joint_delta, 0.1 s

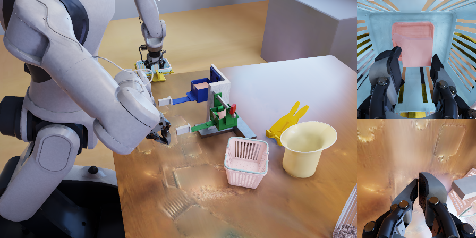R joints -21 -51 -22 -123 -70 -3 72, 270 -81 74, 38 12 -92, 87 29 39, 0. L joints -3 -28 72 -80 -129 13 9, 223 564 -22, -1 16 -99, 97 24 3, 38. Camera 282 -989 822, 3 81 -59, 100 -3 0

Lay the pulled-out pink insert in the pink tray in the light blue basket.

L521489493516493496491488
